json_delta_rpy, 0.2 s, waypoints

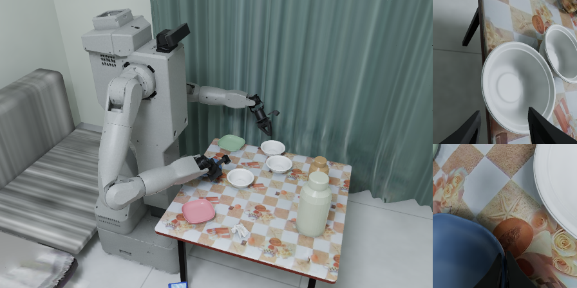R 311 56 29, 15 68 -72, 70 -59 -41, 5. L 486 426 86, 61 -44 -66, -10 -86 49, 45. Camera 856 -1445 1303, -29 77 -56, 94 35 0

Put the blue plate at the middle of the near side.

{"right": {"position": {"x": -8.3, "y": 3.6, "z": 33.8}, "rotation": {"roll": 0.7, "pitch": 1.0, "yaw": 1.0}, "grip": 0.00}, "left": {"position": {"x": 5.5, "y": 29.7, "z": 0.5}, "rotation": {"roll": -1.6, "pitch": 3.3, "yaw": -0.9}, "grip": 0.51}}
